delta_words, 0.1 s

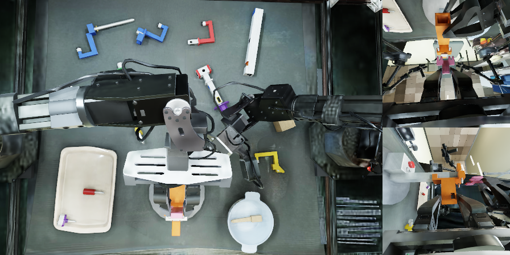R 3 525 -71, -71 -1 -70, 1 -100 0, 36. L -3 423 -111, 0 71 -71, 100 -2 -2, 19. Camera 699, 5 100 7, 100 -5 0

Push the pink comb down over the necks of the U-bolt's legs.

R right 3 down 3 near 12 ccw 2 tipright 1 close 36 L right 1 down 3 near 1 tipaway 1 close 19
